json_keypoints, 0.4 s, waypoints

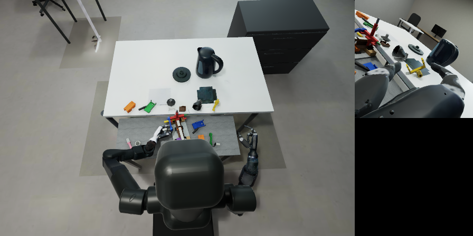R 355 -360 156, 75 66 -2, 57 -64 51, 46, tips -1 94 169, -4 160 182, -10 98 117, -31 99 119, -48 100 120. L 430 79 -6, 14 -97 -19, 95 19 -24, 30, tips -7 110 158, -6 166 167, 8 110 110, 33 113 109, 41 114 111. Camera 40 24 1092, 40 1 -92, -2 -100 -2
{"right": {"points": [264.7, -438.7, 158.5, 336.2, -338.8, 139.0, 373.9, -380.8, 172.6], "thumb": [-0.6, 94.3, 168.5], "index": [-4.0, 160.1, 182.0], "middle": [-9.6, 97.7, 117.0], "ring": [-30.6, 98.9, 118.9], "little": [-47.8, 100.4, 120.4]}, "left": {"points": [412.9, 195.0, 17.1, 453.8, 83.2, -12.3, 406.0, 73.8, 0.0], "thumb": [-7.3, 110.3, 158.1], "index": [-6.4, 165.8, 167.4], "middle": [7.8, 109.5, 109.6], "ring": [32.7, 112.7, 109.3], "little": [41.3, 114.3, 110.9]}}

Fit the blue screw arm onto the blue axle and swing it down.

{"right": {"points": [264.7, -438.6, 158.6, 335.0, -337.3, 138.0, 375.2, -382.1, 173.9], "thumb": [-0.6, 94.7, 168.4], "index": [-3.9, 159.3, 182.0]}, "left": {"points": [409.3, 194.5, 4.6, 438.4, 80.3, -20.1, 419.1, 76.4, -17.1], "thumb": [-7.3, 110.0, 158.2], "index": [-6.4, 165.5, 167.3]}}
